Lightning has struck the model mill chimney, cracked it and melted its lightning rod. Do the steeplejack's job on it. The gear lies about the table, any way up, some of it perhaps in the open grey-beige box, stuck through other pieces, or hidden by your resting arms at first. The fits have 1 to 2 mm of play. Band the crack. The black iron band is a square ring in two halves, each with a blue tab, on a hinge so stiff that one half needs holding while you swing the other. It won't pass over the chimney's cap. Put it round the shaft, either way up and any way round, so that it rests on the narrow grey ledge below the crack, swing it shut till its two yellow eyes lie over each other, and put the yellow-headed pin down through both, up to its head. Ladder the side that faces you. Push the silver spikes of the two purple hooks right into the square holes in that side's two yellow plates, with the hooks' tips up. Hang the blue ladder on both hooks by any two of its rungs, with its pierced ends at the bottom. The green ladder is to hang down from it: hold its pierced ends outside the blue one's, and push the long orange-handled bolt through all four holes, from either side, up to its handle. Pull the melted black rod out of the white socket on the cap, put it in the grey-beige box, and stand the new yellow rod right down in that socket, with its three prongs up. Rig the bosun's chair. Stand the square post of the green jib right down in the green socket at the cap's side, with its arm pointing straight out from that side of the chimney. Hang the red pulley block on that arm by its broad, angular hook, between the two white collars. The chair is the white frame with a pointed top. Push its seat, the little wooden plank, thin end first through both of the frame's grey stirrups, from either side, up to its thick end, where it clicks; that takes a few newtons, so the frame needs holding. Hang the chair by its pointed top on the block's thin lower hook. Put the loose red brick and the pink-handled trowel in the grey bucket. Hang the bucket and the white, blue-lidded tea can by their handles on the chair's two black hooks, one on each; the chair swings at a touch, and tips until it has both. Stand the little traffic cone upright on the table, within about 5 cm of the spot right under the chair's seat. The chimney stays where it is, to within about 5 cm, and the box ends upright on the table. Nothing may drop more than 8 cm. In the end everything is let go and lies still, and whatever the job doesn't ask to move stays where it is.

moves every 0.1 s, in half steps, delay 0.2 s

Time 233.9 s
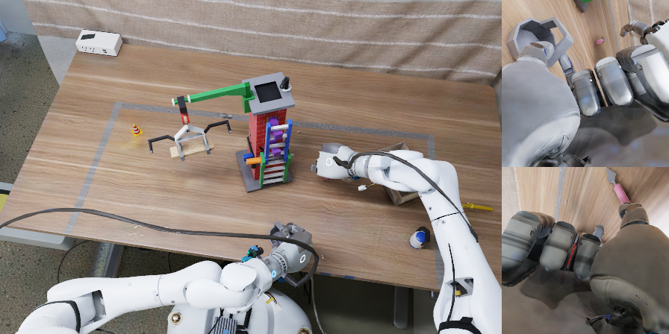C561 R556752387527583549588500452031e594686279 L521758341476558578593491535010e408718290

L498504498
L498504498
L498504498
L498504498
L498504498
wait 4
L498502498498502500523
L498502498498502500523
L498502500500500500514
L504494503
L504494502
L504494500
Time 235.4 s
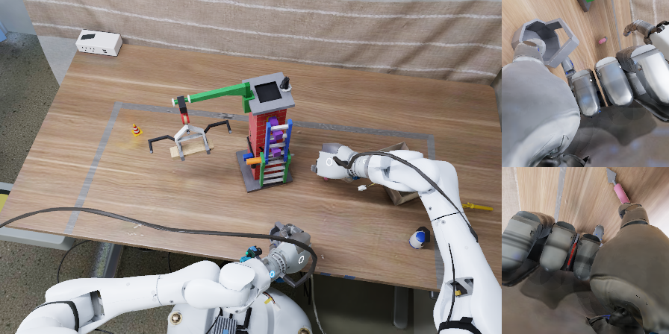C561 R556752387527583549588500452031e594686279 L520760340476559577593492535027e408718290

L502496500
L506474483
L510452465
L513462470
L483480472497496492500
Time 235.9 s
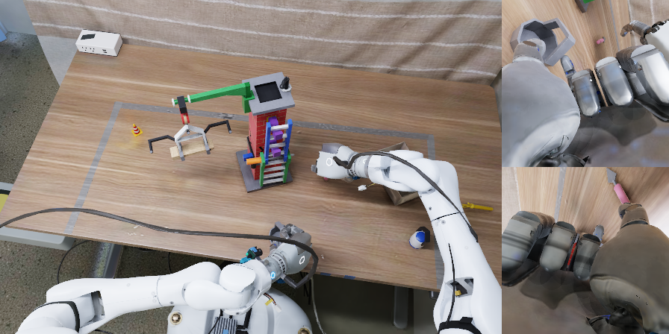C561 R556752387527583549588500452031e594686279 L521755337476558578593492535027e407718289

L450486466495488489500
L443486463494486487500
L440488469494486485500
L431492476492486485500
L425494479492484485500
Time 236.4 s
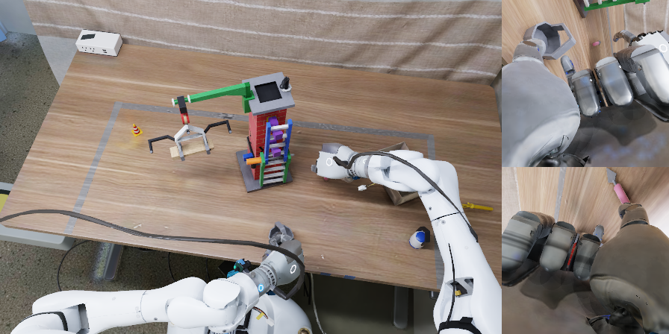C561 R556752387527583549588500452031e594686279 L512750330476563574589483543027e399718282

L448494484497488488500
L448496488495490489500
L437492492494488485500
L423490495494484485500
Re504490502 L445494495495488489500
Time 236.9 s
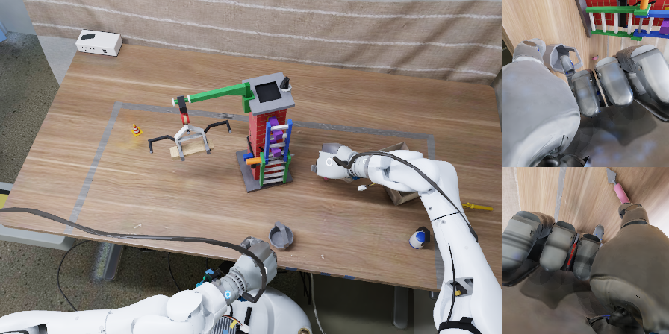C561 R556752387527583549588500452031e594686279 L496748327477570568581475554027e383712272

Re504490502 L445494499495488489500
L436492504494486487500
L424492505494486487500
L446494502497490490500
L444492507495490491500
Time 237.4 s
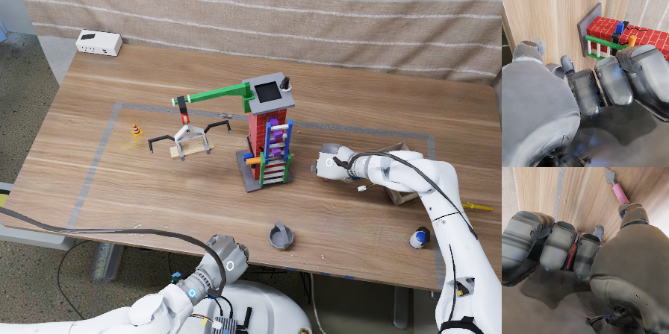C561 R556753387527583549588500452031e594686279 L483746327479576562571469563027e370700266

L437490512494488485500
L426488519496484486500
L447494510495488493500
L449492514495490491500
L440488521496488486500
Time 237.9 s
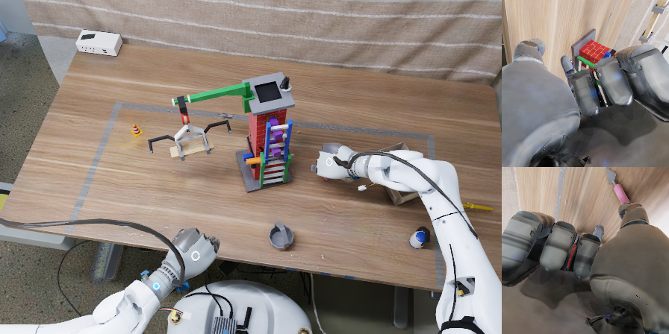C561 R556752387527583549588500452031e594685279 L466743330481581555559464573027e359681264

L429488527496486486500
L448492516497492488500e490450435
L435488526494488485500e488458403
L414484541494484481500e490478366
L392480553491478479500e494488350
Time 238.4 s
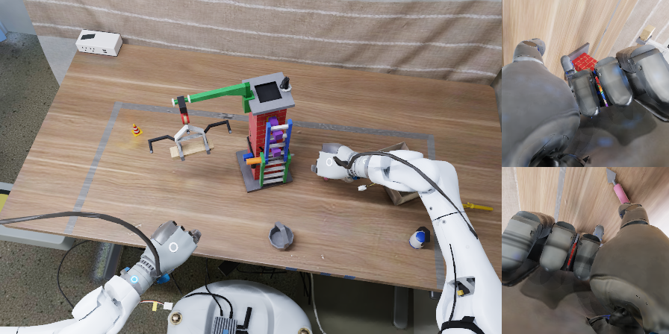C561 R556752387527583549588500452031e594685279 L458742333485584552551461577027e357672259

L391482549494478485500e498490369
R497526508509500495495 L386484554495478489500e501492395
R494552515517500490495 L407488549497480488500
R487576506517500488500 L431488549496484486500
R485562496511500493500 L452492534497490490500
